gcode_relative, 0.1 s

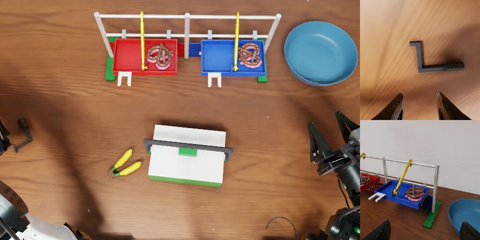R 259 -253 238, 93 37 -3, 37 -93 0, 59. L 265 461 83, 21 -13 -97, 86 49 12, 29. Camera 28 32 901, 33 1 -94, 1 -100 -1

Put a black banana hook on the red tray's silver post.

T1 G91 G1 X0.0 Y0.0 Z0.0 A0.0 B0.0 C0.0 S58.6
T2 G91 G1 X-0.1 Y-0.1 Z-3.0 A-0.2 B0.5 C0.3 S27.9
